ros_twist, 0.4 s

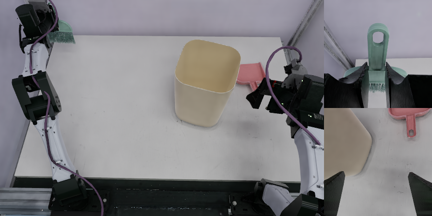R 308 -310 203, 82 22 -53, 7 -95 -30, 96. L 680 483 214, 99 0 -17, -1 -100 -2, 25. Camera -173 12 956, 50 2 -87, 2 -100 -1

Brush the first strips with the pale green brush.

right_twist: {linear: {x: 0.000, y: 0.000, z: 0.000}, angular: {x: 0.00, y: 0.00, z: 0.00}}
right_gripper: {position: 0.096}
left_twist: {linear: {x: -0.087, y: -0.008, z: -0.091}, angular: {x: -0.03, y: 0.10, z: 0.00}}
left_gripper: {position: 0.000}
